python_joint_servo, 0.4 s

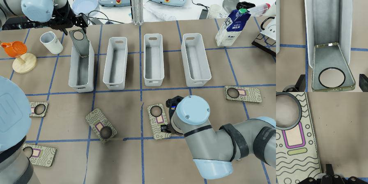R joints 106 -83 136 -143 -91 15, 338 -139 18, 0 0 -100, 0 -100 0, 0. L joints -86 -131 -61 -71 91 -180, 801 305 157, 11 2 -99, -8 100 1, 88. Camera 224 -14 693, 42 4 -91, -2 -100 -5
right.servo_j([1.845, -1.449, 2.368, -2.498, -1.581, 0.266])
right.gripper.move(0.000)
left.servo_j([-1.498, -2.290, -1.061, -1.237, 1.588, -3.143])
left.gripper.move(0.088)

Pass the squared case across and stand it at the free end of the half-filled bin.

right.servo_j([1.929, -1.493, 2.327, -2.413, -1.582, 0.351])
right.gripper.move(0.040)
left.servo_j([-1.499, -2.204, -1.006, -1.373, 1.588, -3.143])
